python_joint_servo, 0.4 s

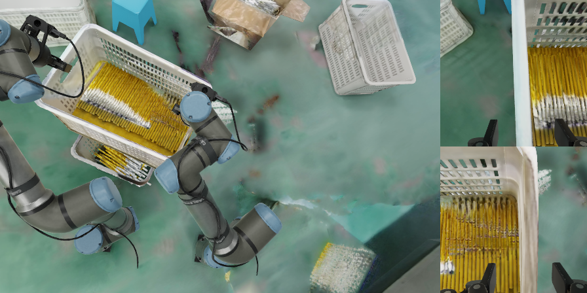R joints -42 -99 -42 -122 77 62, 481 -39 598, 26 -8 -96, -26 -96 1, 60. L joints -55 -103 -41 -113 75 48, 580 434 595, 34 -10 -93, -27 -96 1, 59. Camera 142 21 1503, 27 -18 -95, 13 -97 22
right.servo_j([-0.734, -1.729, -0.726, -2.135, 1.347, 1.085])
right.gripper.move(0.060)
left.servo_j([-0.962, -1.791, -0.710, -1.979, 1.316, 0.841])
left.gripper.move(0.059)

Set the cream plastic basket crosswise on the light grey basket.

right.servo_j([-0.696, -1.746, -0.641, -2.198, 1.306, 1.118])
right.gripper.move(0.059)
left.servo_j([-0.940, -1.818, -0.598, -2.063, 1.291, 0.865])
